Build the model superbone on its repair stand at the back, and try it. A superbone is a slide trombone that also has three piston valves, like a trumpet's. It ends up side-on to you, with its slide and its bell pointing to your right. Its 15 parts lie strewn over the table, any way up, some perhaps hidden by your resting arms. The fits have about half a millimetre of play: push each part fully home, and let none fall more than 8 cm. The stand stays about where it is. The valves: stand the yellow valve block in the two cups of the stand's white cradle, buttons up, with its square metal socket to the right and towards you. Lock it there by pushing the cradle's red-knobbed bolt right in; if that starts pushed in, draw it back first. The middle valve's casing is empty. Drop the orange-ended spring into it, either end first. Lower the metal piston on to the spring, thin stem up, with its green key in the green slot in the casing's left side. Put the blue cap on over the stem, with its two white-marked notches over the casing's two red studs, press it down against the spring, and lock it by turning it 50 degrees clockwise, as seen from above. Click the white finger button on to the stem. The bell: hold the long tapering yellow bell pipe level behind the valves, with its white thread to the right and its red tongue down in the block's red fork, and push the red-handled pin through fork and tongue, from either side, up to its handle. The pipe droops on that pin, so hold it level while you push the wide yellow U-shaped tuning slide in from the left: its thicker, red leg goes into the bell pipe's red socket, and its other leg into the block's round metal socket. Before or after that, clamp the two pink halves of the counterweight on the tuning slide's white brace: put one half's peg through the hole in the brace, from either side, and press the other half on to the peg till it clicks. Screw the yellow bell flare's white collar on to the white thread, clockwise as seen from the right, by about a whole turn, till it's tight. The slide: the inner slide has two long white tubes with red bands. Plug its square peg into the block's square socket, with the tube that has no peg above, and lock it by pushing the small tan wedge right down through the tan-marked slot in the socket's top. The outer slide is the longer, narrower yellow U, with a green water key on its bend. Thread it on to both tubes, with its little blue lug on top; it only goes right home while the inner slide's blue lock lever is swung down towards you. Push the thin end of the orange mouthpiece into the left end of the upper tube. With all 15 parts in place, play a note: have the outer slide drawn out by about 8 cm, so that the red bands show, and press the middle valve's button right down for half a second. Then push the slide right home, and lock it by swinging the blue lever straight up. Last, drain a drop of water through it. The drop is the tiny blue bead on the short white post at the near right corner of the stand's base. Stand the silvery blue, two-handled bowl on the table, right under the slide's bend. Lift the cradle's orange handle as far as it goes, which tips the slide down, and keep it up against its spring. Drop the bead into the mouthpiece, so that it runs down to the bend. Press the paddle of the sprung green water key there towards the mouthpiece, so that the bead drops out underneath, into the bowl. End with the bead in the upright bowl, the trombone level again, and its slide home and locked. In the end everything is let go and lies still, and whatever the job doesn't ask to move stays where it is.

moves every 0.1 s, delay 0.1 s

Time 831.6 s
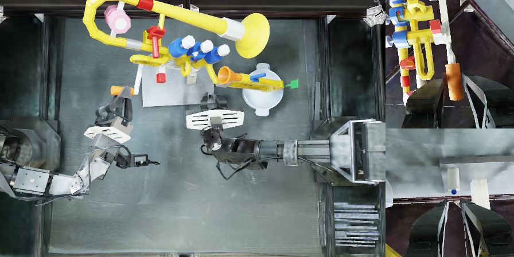C586 R517699290492572569401500488014 L468646284533529590437578498018

R499508499
R499508499
R499508499
R499508499
R499509499
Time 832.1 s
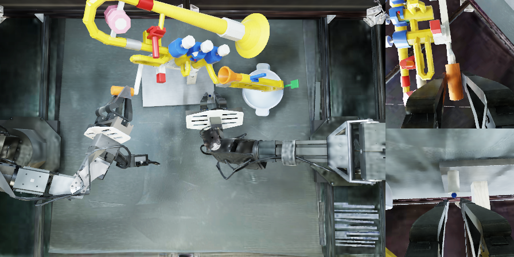C586 R517700290492572569401500488014 L468646284533529590437578498018

R500509499
R499508498
R500507498
R500506499
R500506499
R500506499
R500506498
R500506499
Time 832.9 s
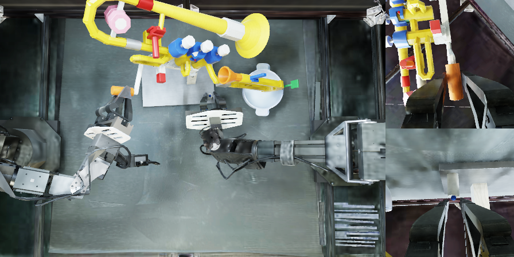C586 R517701290492572569401500489014 L468646284533529590437578498018

R500505499
R500504499
R500503499
R500503499
R500504499
R500503499
R500503499
R500503499
R500503499
R500503499
R500503499
R500503499
R500503499
R500504499
R500503499
R500504499
R500504499
R500503499
R500504499500500499492
R500504499500500499492
R500503499
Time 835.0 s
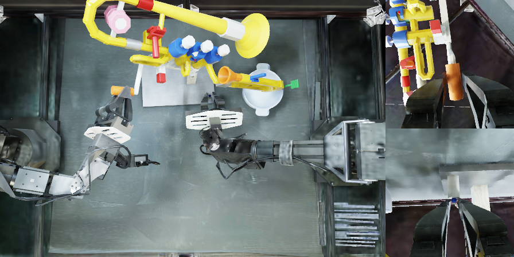C586 R517702290492572569401500489007 L468646284533529590437578498018

R499503498
R499503498
R499503498
R499503499500500500505
R499503499
R499503499
R499503499
R499503499
R500503499
R500503499
R500503499
R500502500
R500492498499501500500
R499480495499502501500
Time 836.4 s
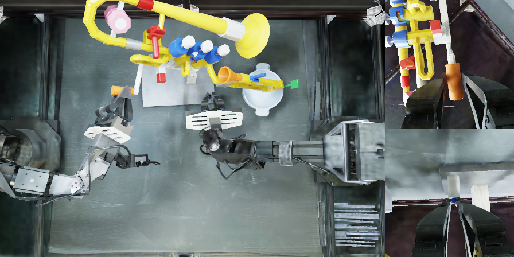C586 R517702290493572569401501489006 L468646284533529590437578498018

R499468488497506503500
R496458482497508505500
R494466484498506505500
R495466483497507506500
R496463482495510507500
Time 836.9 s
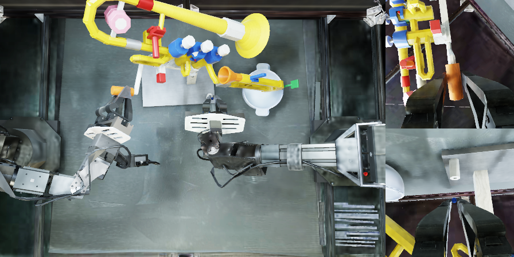C586 R518691285499574567400498500006 L468646284533529590437578498018

R496462483495510507500
R496460482494512508500
R496458481493514508500
R496465485495511507500
R497464486495512508500
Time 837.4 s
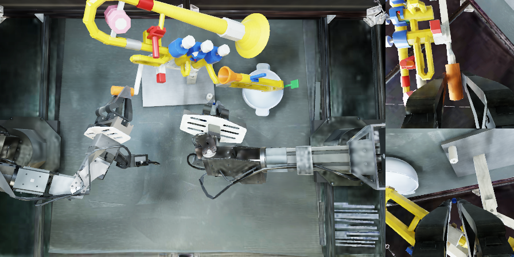C586 R518679280506579561402493519006 L468646284533529590437578498018

R497461485494515510500
R497456485493518511500
R497456486492519512500
R498458490492519512500
R499460493492520512500
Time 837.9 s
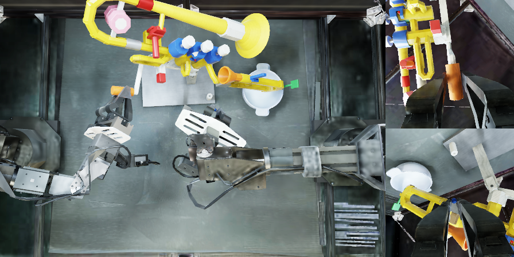C586 R517664273511586550412485545006 L468646284533529590437578498018

R500462498492520511500
R500464500491520511500
R500468502491520511500
R499472504492520511500
R499476506492520510500
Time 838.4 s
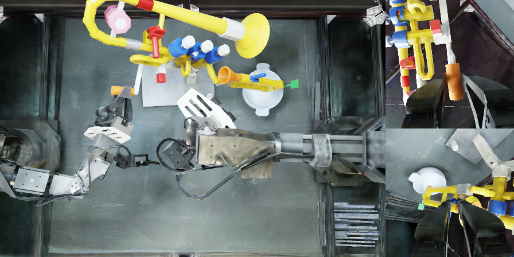C586 R518652273512592537430482569006 L468646284533529590437578498018

R499479508492520510500
R499481510492519510500
R499482512492519510500
R499485515492520510500
R499487517492520510500
